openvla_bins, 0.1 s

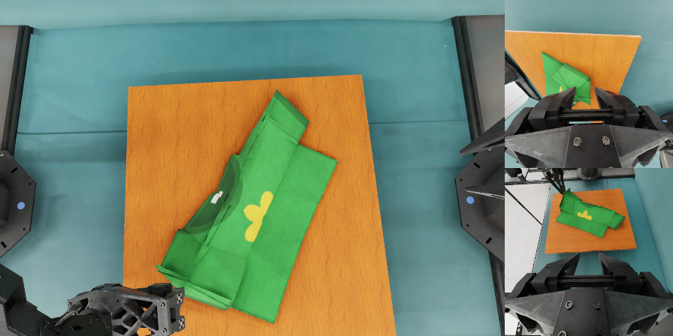R 278 1 547, -73 20 65, -1 -96 28, 41. L -126 181 623, 38 3 92, -92 11 38, 42. Camera 781, -1 -28 -96

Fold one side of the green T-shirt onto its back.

128 128 128 128 128 128 167 128 126 130 128 128 128 167
